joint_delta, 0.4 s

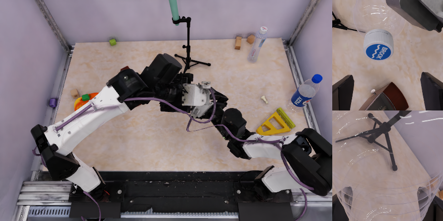R joints 40 78 19 56 11 -45, 328 -108 170, 87 49 -6, 38 -60 71, 60. L joints -53 90 98 -56 3 49, 254 -5 293, 35 -58 -73, -87 8 -48, 61. Camera -168 4 952, 48 4 -87, 1 -100 -4

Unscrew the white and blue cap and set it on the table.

R500500500500500500460 L503532501542504502501
